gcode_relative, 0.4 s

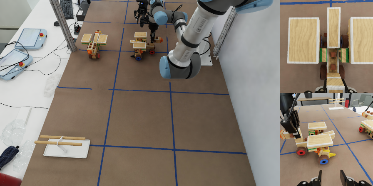R 437 -217 130, 15 76 -63, 98 -21 -2, 45. L 338 -4 120, 4 -1 -100, -3 -100 1, 32. Camera 385 1124 1007, 2 -57 -82, -100 -4 0

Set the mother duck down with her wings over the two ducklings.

T1 G91 G1 X0.0 Y0.0 Z0.0 A0.0 B0.0 C0.0 S45.2
T2 G91 G1 X-0.3 Y0.0 Z0.1 A0.0 B-0.1 C0.0 S0.0
